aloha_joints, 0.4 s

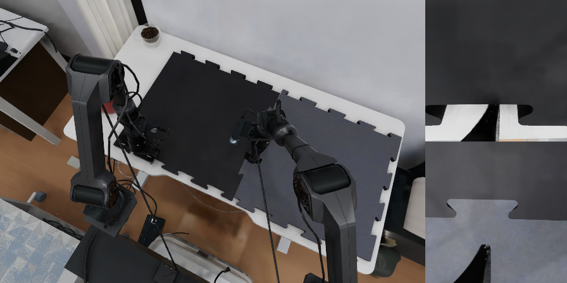R joints 37 142 -101 3 52 -54, 352 -6 89, -3 3 -100, 100 3 -3, 88. L joints 15 132 -36 27 8 -13, 183 365 20, -19 0 -98, -2 -100 0, 87. Camera 6 -2 964, 33 15 -93, 41 -91 0
[0.269, 2.299, -0.626, 0.476, 0.141, -0.224, 0.87, 0.654, 2.487, -1.757, 0.051, 0.899, -0.945, 0.88]

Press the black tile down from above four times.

[0.162, 2.107, -0.610, 0.183, 0.310, 0.001, 0.49, 0.654, 2.487, -1.757, 0.052, 0.899, -0.945, 0.88]
